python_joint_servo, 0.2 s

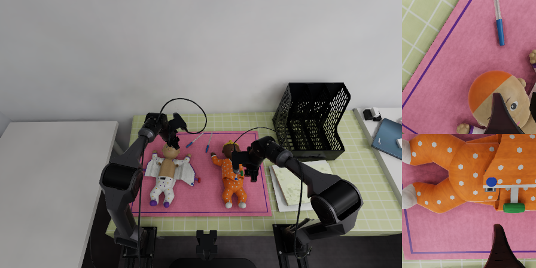R joints 29 91 -59 6 58 -63, 249 -143 109, 2 10 -99, 100 -3 1, 36. L joints -15 109 -84 -8 59 46, 394 172 121, 16 -14 -98, -84 -55 -6, 29. Camera -85 37 934, 53 1 -85, -2 -100 -2
right.servo_j([0.502, 1.590, -1.026, 0.102, 1.015, -1.097])
right.gripper.move(0.036)
left.servo_j([-0.263, 1.895, -1.458, -0.139, 1.027, 0.805])
left.gripper.move(0.029)

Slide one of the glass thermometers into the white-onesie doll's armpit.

right.gripper.move(0.037)
left.servo_j([-0.290, 1.969, -1.469, -0.154, 0.958, 0.714])
left.gripper.move(0.028)
